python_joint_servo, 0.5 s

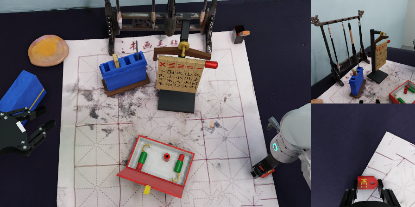R joints 93 46 -124 -104 -47 -47 41, 347 -209 12, 1 1 -100, -47 88 0, 39. L joints -92 89 122 -105 -72 -18 -31, 423 244 197, 56 -78 -26, -81 -58 0, 26. Camera 164 52 808, 41 -3 -91, -6 -100 0
right.servo_j([1.632, 0.807, -2.160, -1.812, -0.818, -0.812, 0.712])
right.gripper.move(0.039)
left.servo_j([-1.598, 1.546, 2.137, -1.838, -1.249, -0.317, -0.543])
left.gripper.move(0.026)

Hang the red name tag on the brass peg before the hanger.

right.servo_j([1.658, 0.805, -2.164, -1.873, -0.608, -0.678, 0.869])
right.gripper.move(0.000)
